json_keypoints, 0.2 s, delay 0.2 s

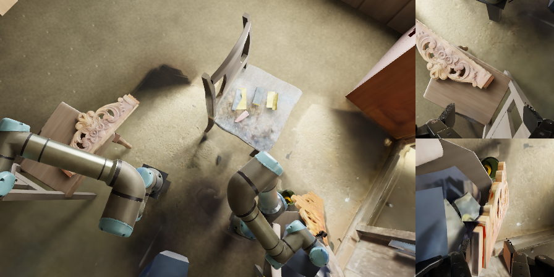R 65 -648 106, 22 -28 -93, 92 -26 29, 47. L -138 681 531, 8 11 -99, -94 -32 -11, 88. Camera 43 -49 1529, 21 9 -97, 38 -92 0
{"right": {"points": [38.5, -613.9, 217.8, 34.3, -638.8, 95.9, 95.5, -656.3, 115.5]}, "left": {"points": [-148.2, 668.4, 649.5, -188.8, 664.3, 524.5, -87.6, 698.6, 536.8]}}

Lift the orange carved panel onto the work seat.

{"right": {"points": [40.5, -617.1, 213.6, 34.9, -641.2, 91.6, 96.2, -658.8, 110.3]}, "left": {"points": [-148.2, 668.6, 649.5, -188.8, 664.4, 524.5, -87.6, 698.7, 536.7]}}
